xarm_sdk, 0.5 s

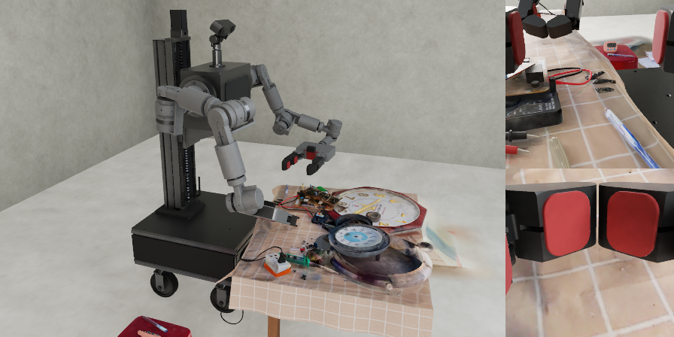R 446 -178 24, 13 85 -50, 99 -15 0, 1. L 395 162 123, -15 -99 -8, -99 15 -5, 106. Base. Camera 952 -1798 861, -35 87 -34, 93 37 0
right.set_servo_cartesian([446.2, -177.9, 23.9, -179.6, -59.7, 80.9])
right.set_gripper_position(10)
left.set_servo_cartesian([395.1, 162.2, 123.2, -149.0, -84.8, -129.5])
left.set_gripper_position(850)
base.move(0.0, 0.0, 0.0)

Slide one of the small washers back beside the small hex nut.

right.set_servo_cartesian([452.3, -179.3, 12.3, -180.3, -60.2, 81.6])
right.set_gripper_position(0)
left.set_servo_cartesian([395.2, 162.3, 123.4, -147.9, -84.8, -130.7])
left.set_gripper_position(847)
